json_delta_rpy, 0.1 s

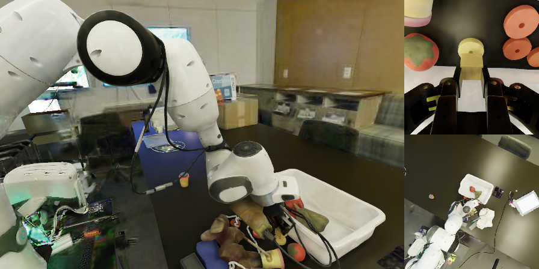R 697 -51 52, 41 3 -91, -9 100 -1, 26. Camera 290 -446 557, 35 88 -31, 92 -38 -6

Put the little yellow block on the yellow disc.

{"arm": {"position": {"x": -0.8, "y": 0.3, "z": -2.1}, "grip": 0.00}}
